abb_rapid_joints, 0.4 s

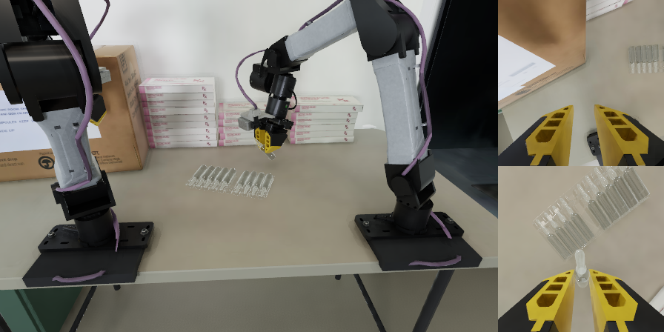R joints 38 112 84 -61 -18 -87, 260 -43 83, -17 26 -95, 82 58 1, 17. L joints 32 58 58 -73 20 48, 192 363 192, 41 -14 -90, -33 -95 0, 28. Camera -454 42 411, 88 -5 -47, -5 -100 0
T_ROB_R: MoveAbsJ [37.9,111.6,84.4,-61.1,-18.2,-87.1], vmax, fine, tool0;
T_ROB_R: g_MoveTo 17.3;
T_ROB_L: MoveAbsJ [31.6,57.9,58.2,-73.3,19.8,47.7], vmax, fine, tool0;
T_ROB_L: g_MoveTo 28.2;

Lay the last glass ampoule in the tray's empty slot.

T_ROB_R: MoveAbsJ [50.3,115.3,90.7,-65.2,-4.0,-89.7], vmax, fine, tool0;
T_ROB_R: g_MoveTo 2.2;
T_ROB_L: g_MoveTo 28.6;
